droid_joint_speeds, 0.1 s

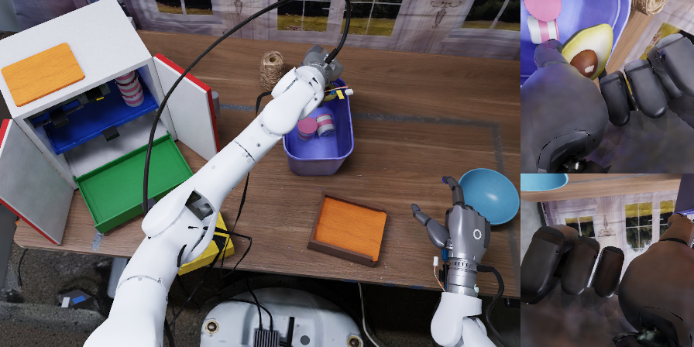R joints -93 -52 -7 -126 -19 -23 -42, 475 -276 167, 75 31 -58, -61 67 -43, 76, tips -67 -120 237, -65 -209 236, -22 -139 132, -6 -145 127, 10 -152 120. L joints 3 7 48 -66 72 3 -43, 733 -10 175, 14 22 -97, 98 -15 10, 54, tips -58 138 223, -60 206 224, -24 151 121, -4 154 117, 18 153 117. Camera 25 59 1118, 44 5 -90, 11 -99 0

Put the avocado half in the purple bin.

[0.00, 0.00, 0.00, 0.00, 0.00, 0.00, 0.00, 0.19, 0.000, 0.000, 0.000, 0.000, 0.000, 0.000, 0.000, 0.000, 0.000, 0.000, 0.000, 0.000, 0.000, 0.000, 0.000, 0.00, 0.01, -0.01, -0.02, 0.00, 0.00, -0.01, 0.12, -0.044, -0.118, -0.012, -0.051, 0.119, -0.017, 0.000, 0.000, 0.000, 0.000, 0.000, 0.000, 0.000, 0.000, 0.000]
